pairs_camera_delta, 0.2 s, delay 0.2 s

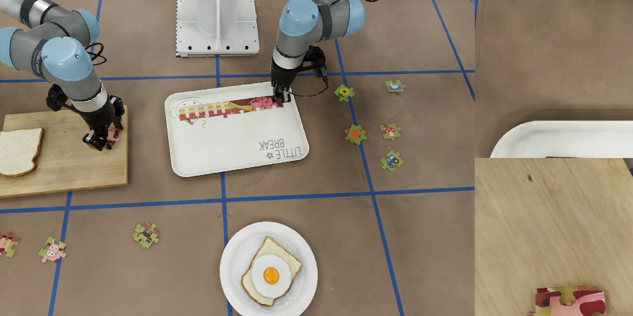R -334 -58 883, -6 41 91, 34 -85 40, 62. L 116 -177 978, -5 41 91, 19 90 -39, 0. Camera 828, 5 -41 -91

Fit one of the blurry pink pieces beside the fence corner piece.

R: position x=+0 y=+1 z=+1 rotation rx=+0.0 ry=+0.0 rz=-0.1 grip=-5
